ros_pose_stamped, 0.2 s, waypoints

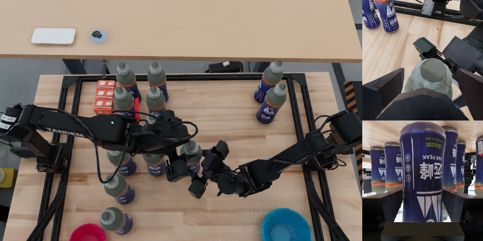R -21 -16 140, 53 79 -31, -83 56 0, 61. L -22 -13 262, 16 -76 -63, -98 -21 1, 54. Camera -293 4 1018, 42 1 -91, -1 -100 -1
right_pose: {position: {x: -0.0215, y: -0.0159, z: 0.1401}, orientation: {x: -0.378, y: 0.715, z: 0.278, w: 0.519}}
right_gripper: {position: 0.0607}
left_pose: {position: {x: -0.0217, y: -0.0134, z: 0.2621}, orientation: {x: 0.704, y: -0.568, z: 0.330, w: 0.271}}
left_gripper: {position: 0.0540}

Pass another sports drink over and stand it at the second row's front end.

right_pose: {position: {x: -0.0214, y: -0.0159, z: 0.1401}, orientation: {x: -0.378, y: 0.715, z: 0.277, w: 0.519}}
right_gripper: {position: 0.0192}
left_pose: {position: {x: -0.0211, y: -0.0158, z: 0.2592}, orientation: {x: 0.704, y: -0.568, z: 0.329, w: 0.269}}
left_gripper: {position: 0.0141}
